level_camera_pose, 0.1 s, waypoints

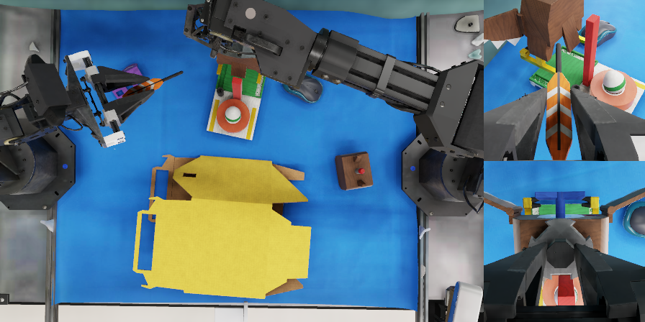R 2 517 219, 7 96 28, 98 -1 -22, 20. L -171 529 139, 86 34 38, 39 3 -92, 17. Camera 722, 0 100 2, 100 0 0
R500629305507596528598499478020 L457632285586534538539503408017

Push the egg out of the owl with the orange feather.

R500631304507595530598499480000 L458634283586535536538501408000
